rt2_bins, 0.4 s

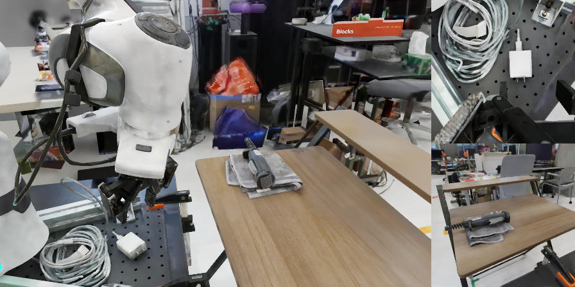R 252 -28 123, -21 25 -94, 77 64 -1, 59. Camera 328 -527 497, 13 89 -44, 99 -14 0

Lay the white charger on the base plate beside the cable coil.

1 128 128 128 128 128 128 88
